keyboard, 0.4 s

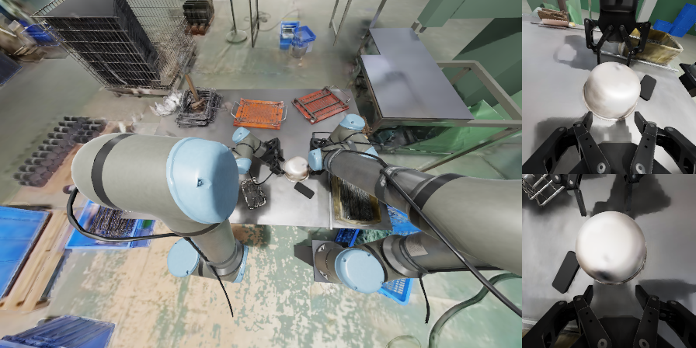R 249 724 357, -26 96 -11, 15 15 98, 81. L 96 721 366, 69 71 -14, -2 -17 -98, 82. Camera 753, -4 91 41, 100 4 0

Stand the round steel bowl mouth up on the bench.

R> a4 f17 s1 i7 q4 l4 x1 L> d5 f15 i8 e2 j3 x1
